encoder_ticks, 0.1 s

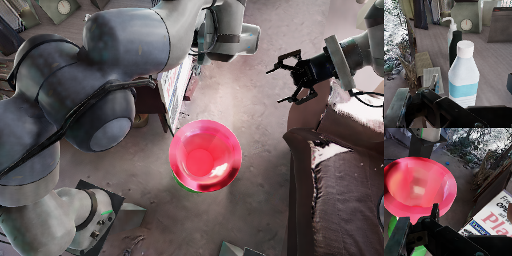R joints -5 25 7 -94 46 82 26, 528 -120 487, -47 74 -48, 66 66 36, 88. L joints -25 35 -2 -89 63 82 51, 633 293 460, 6 95 -30, 100 -7 -1, 88. Camera 124 -16 1041, 34 13 -93, 35 -94 0
1986,2335,2123,980,2576,2976,2340,88,1764,2448,2028,1040,2765,2979,2626,88

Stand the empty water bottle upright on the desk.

1987,2339,2123,985,2576,2977,2340,88,1764,2449,2028,1038,2767,2982,2623,88
